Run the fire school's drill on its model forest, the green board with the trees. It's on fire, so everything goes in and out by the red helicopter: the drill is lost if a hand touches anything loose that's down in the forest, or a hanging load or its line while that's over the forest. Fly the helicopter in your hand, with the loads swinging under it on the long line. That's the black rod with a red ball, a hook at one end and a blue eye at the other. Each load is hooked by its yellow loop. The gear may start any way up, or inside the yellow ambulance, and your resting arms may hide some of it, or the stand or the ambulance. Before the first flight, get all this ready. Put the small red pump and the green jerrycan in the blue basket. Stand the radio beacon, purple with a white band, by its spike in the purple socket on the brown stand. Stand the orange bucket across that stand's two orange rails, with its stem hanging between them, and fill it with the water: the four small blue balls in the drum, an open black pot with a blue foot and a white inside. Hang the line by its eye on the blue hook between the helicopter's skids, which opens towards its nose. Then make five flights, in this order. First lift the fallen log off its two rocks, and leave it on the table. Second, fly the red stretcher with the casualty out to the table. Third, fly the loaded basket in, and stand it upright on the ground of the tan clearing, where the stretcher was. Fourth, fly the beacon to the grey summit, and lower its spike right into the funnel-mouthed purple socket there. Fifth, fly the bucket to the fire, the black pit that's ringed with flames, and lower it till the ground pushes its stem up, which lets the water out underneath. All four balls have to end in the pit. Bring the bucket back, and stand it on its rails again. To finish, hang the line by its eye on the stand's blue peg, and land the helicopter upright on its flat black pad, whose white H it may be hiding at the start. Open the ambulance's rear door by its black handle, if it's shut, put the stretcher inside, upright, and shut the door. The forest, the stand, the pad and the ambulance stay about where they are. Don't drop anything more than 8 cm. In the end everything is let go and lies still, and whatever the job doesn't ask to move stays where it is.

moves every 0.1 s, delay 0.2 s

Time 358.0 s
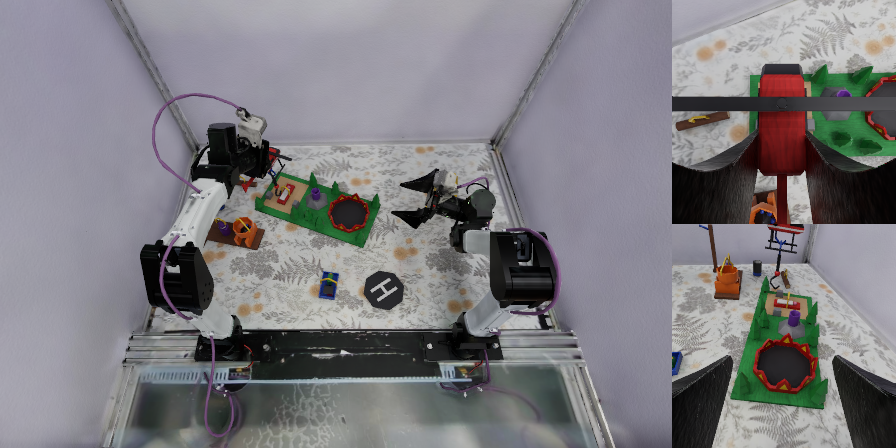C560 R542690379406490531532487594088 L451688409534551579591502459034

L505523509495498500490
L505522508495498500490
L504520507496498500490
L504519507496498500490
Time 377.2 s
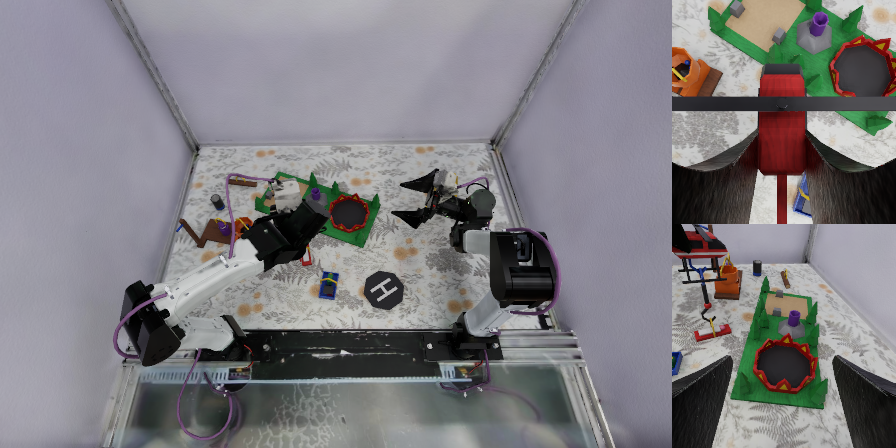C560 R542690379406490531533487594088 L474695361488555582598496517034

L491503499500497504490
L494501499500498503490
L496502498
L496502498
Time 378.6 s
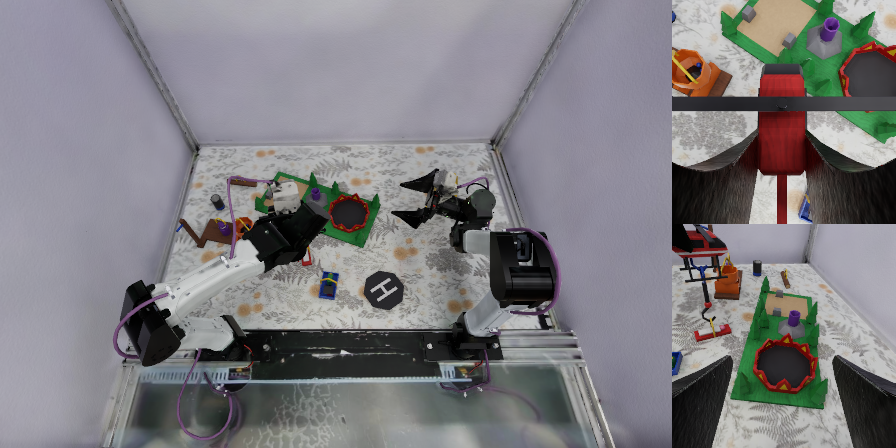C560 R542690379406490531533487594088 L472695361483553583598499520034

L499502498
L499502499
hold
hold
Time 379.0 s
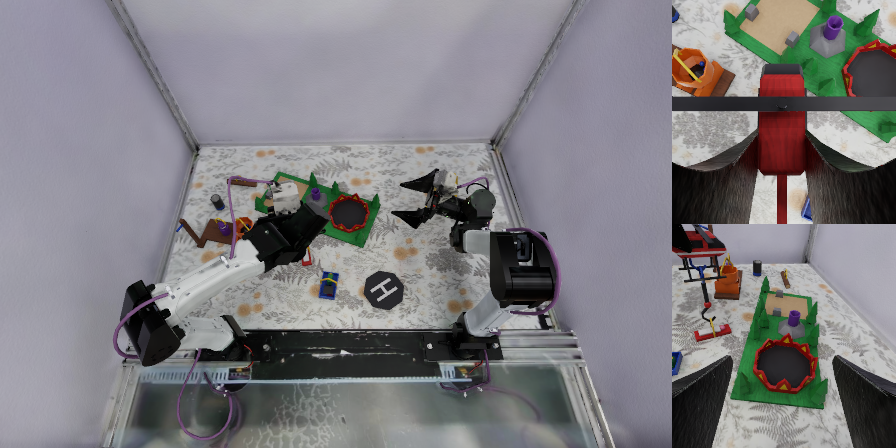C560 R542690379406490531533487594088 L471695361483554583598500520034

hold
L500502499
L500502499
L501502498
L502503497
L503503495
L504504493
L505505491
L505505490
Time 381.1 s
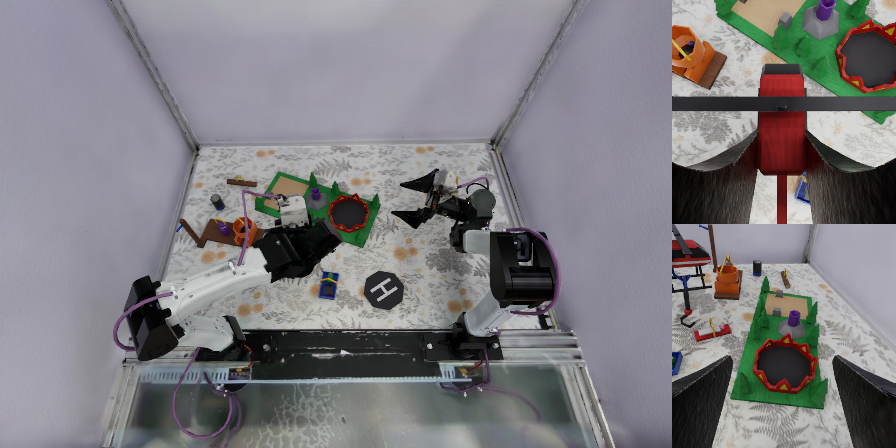C560 R542690379406490531533487594088 L476698353484554583598500520034

hold
hold
hold
L501497501
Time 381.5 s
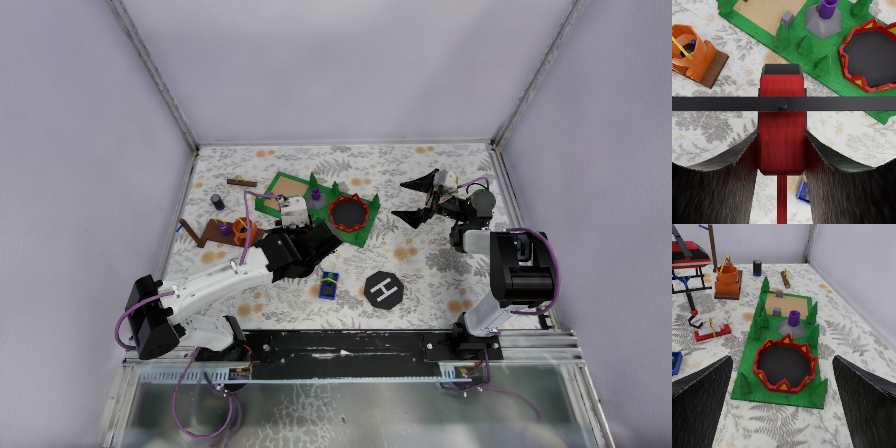C560 R542690379406490531533487594088 L476698353482554582598501520034

L501497501
L502497501
L502497501
L502497501
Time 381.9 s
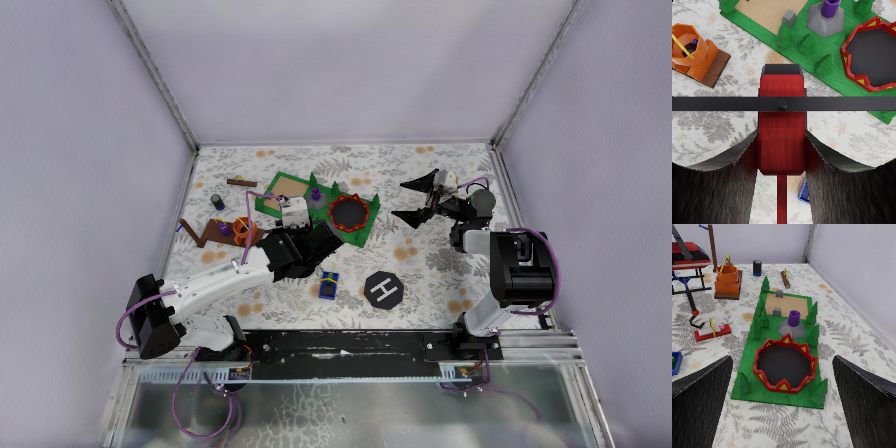C560 R542690379406490531533487594088 L475699353482554582598502520034

L502497501
L502497501
L502497501
L502497501
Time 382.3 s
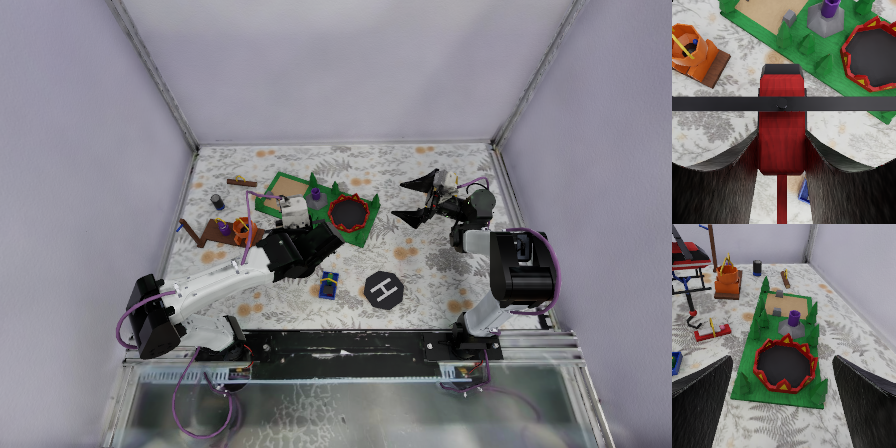C560 R542690379406490531533487594088 L476699353482554582598502520034

L502497501
L501497501
L501498501
hold
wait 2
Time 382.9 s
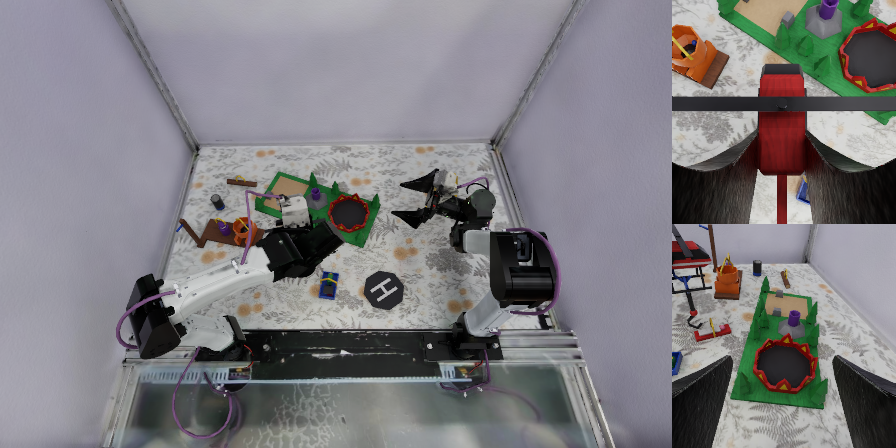C560 R542690379406490531533487594088 L476698353482554582598501520034

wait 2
L500499500
L500497500
L500496500
L499492500
L499490499
L499486497
L499484495499501501490
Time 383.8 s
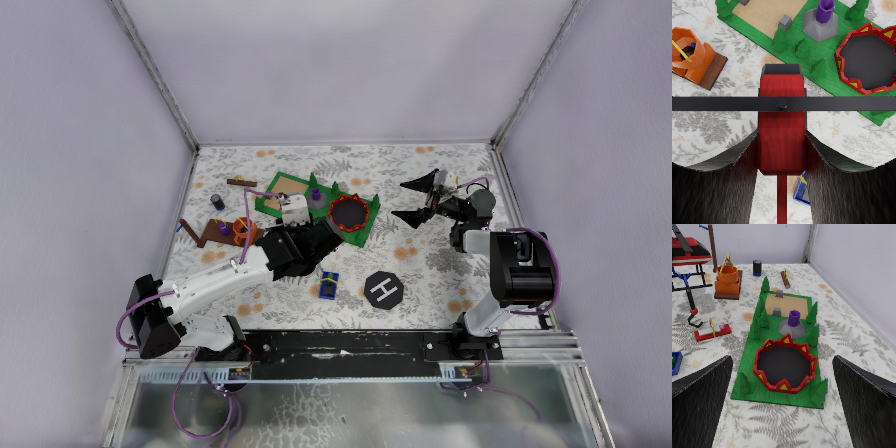C560 R542690379406490531533487594088 L477696354483553583598499520034

L500481490499503501490
L501480486499504502490
L504480479499506502490
L506479474499507501490
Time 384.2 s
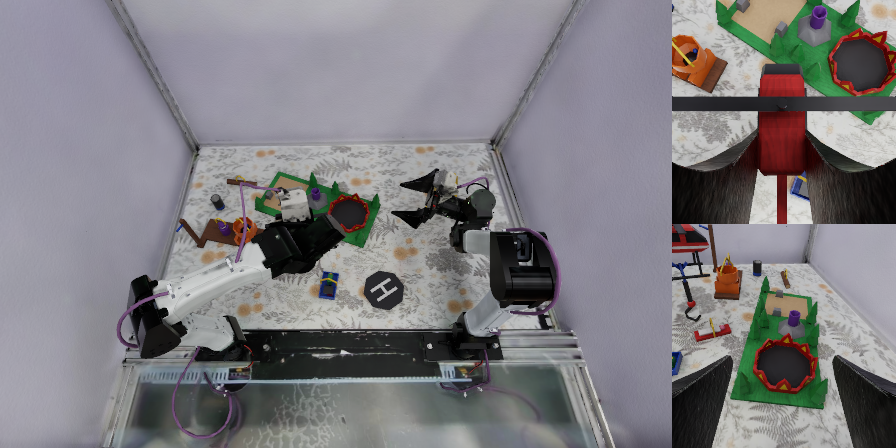C560 R542690379406490531533487594088 L478689352485553583598499518034

L507483467499509501490
L508487462499511502490
L508492459499512502490
L508495457499512501490
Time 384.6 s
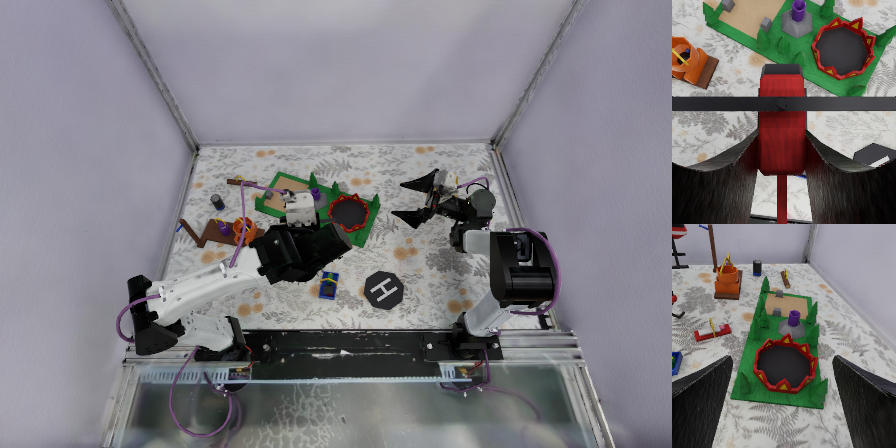C560 R542690379406490531533487594088 L483684345493553584600499508034

L507499460500511500490
L506502463500510500490
L501501477500505499490
L499505484501504500490
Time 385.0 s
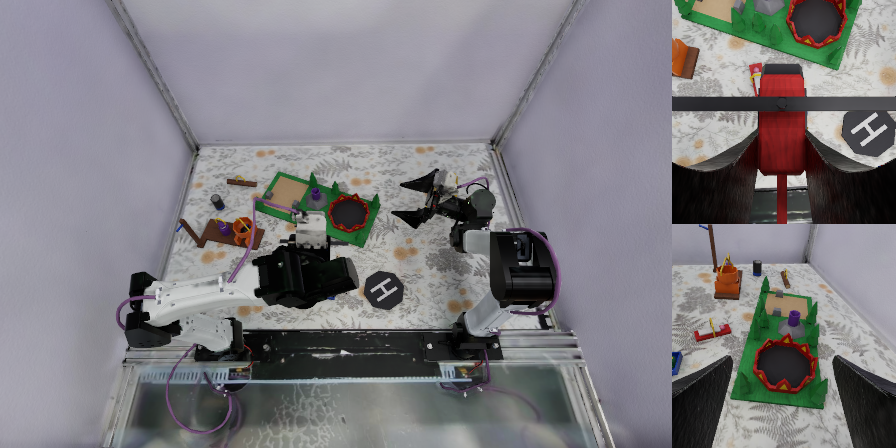C560 R542690379406490531533487594088 L490683330508554583599501490034

L499508487501504500490
L498508490501503501490
L498513492500503501490
L497517497500502501490
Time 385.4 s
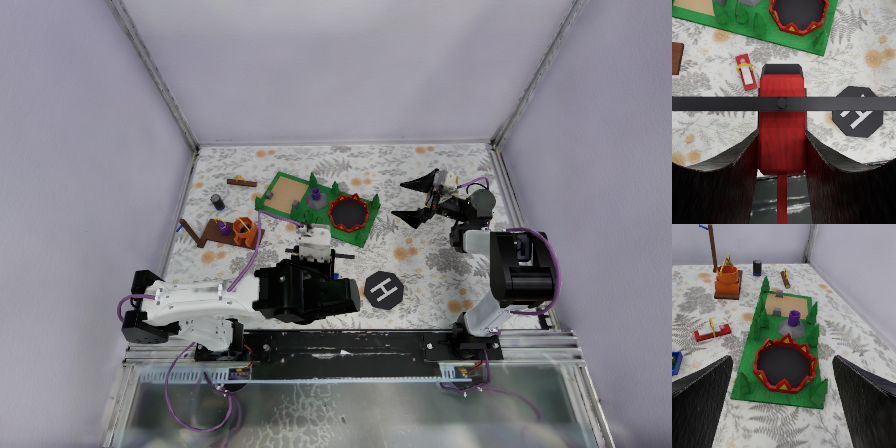C560 R542690379406490531533487594088 L493684324514554583599499484034

L498520500
L499519501501502501490
L499514502
L498513503
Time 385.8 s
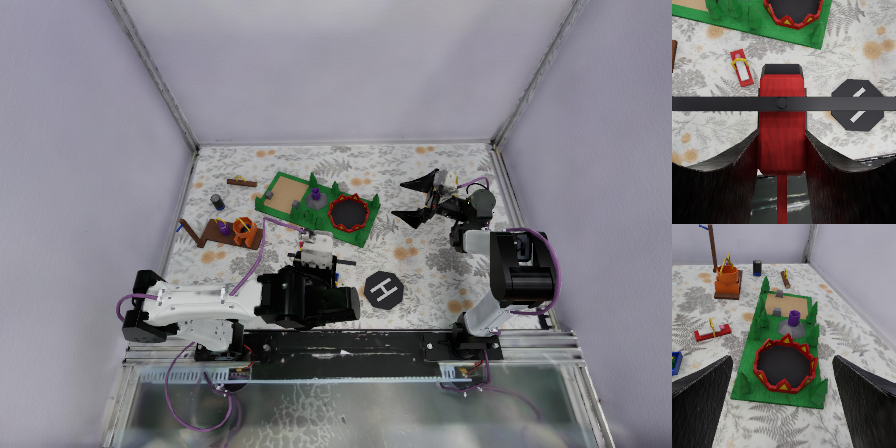C560 R542690379406490531533487594088 L493687324514554583599500483034

L497511505
L497511505
L496511505
L495511506
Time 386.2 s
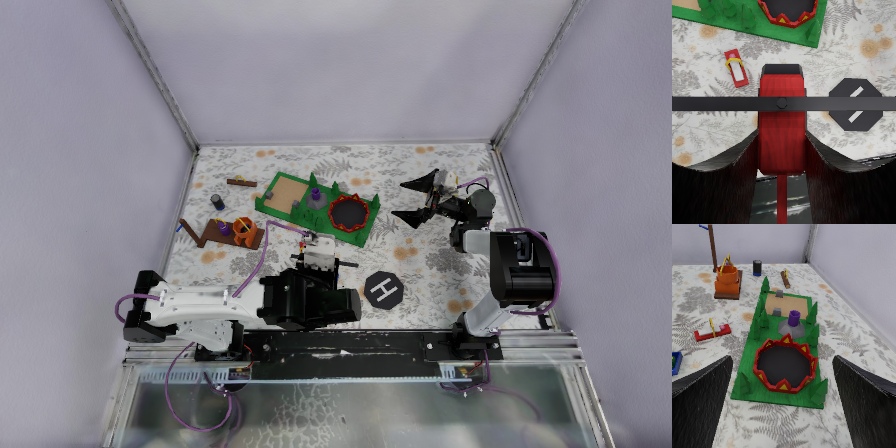C560 R542690379406490531533487594088 L494689324516554583598499481034

L494511506
L494510505
L494509503
L494508502
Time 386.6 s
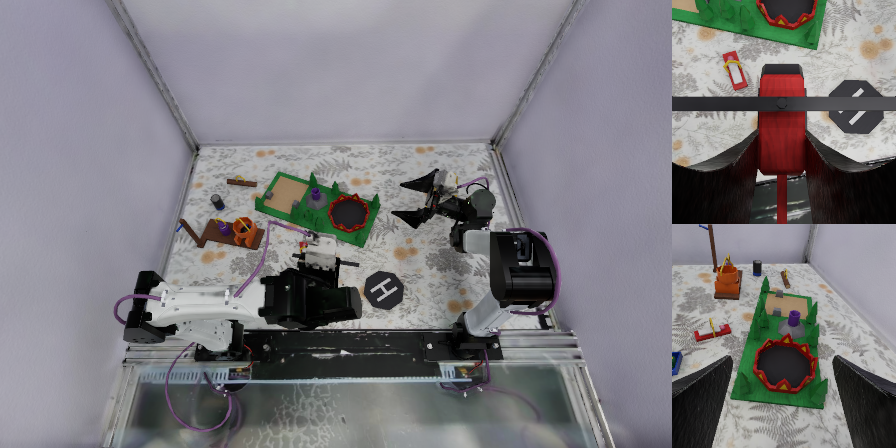C560 R542690379406490531533487594088 L495690325516553583598499481034

L493508502
L493509502
L493509502
L493509502
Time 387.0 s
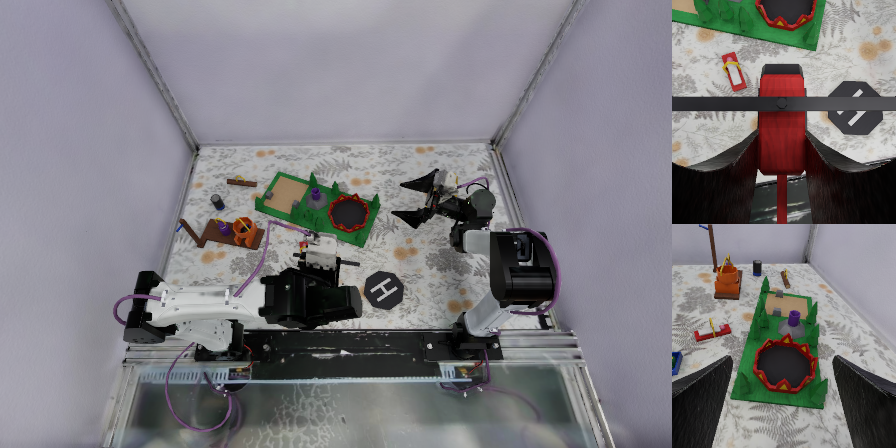C560 R542690379406490531533487594088 L495690325517553583598499481034

L492508502
L492509501
L493507501
L496505500
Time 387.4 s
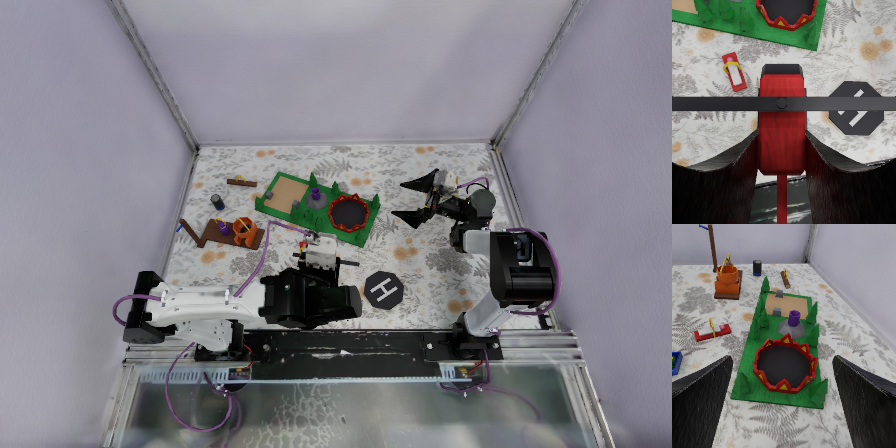C560 R542690379406490531533487594088 L494691326516553583598500481034

L496505500
L496505500
L496505500
L496505500
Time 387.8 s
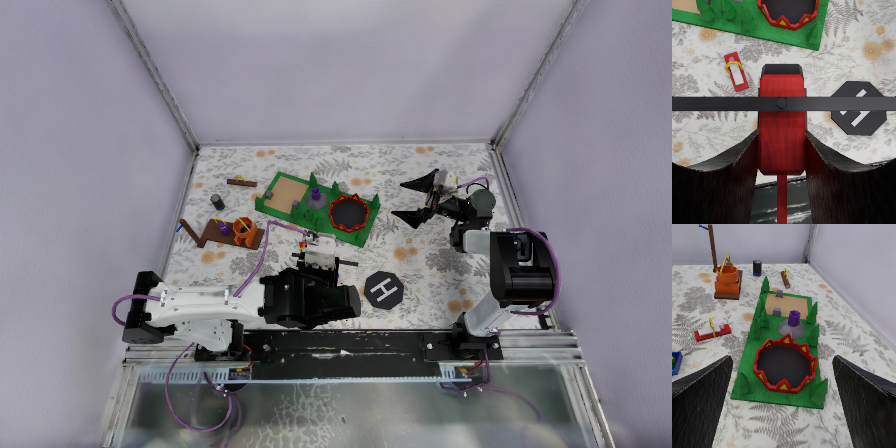C560 R542690379406490531533487594088 L494691326516553583598500481034

L496505500
L498504500
L499502500
hold
L500502499
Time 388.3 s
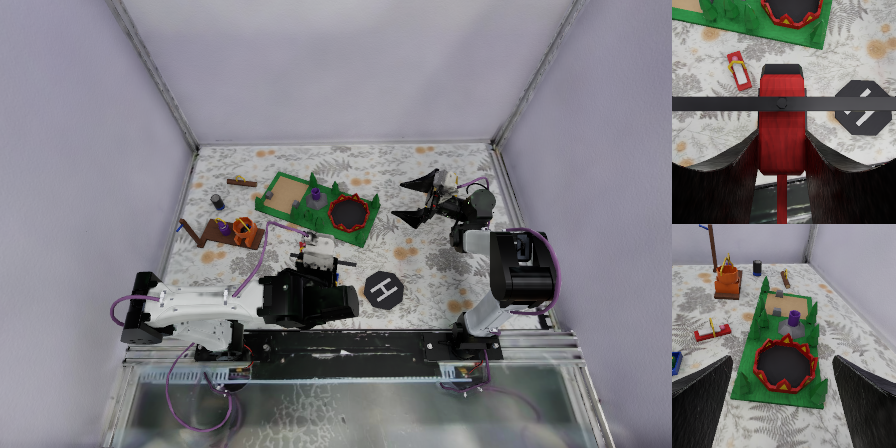C560 R542690379406490531533487594088 L493692326516553583598501481034

L500502499
L501502499
L501502499
L500502499
L500502499
L500502499
L500502499
L500502499
L500502499
L501502499
L501502501
L502502502
L502502505
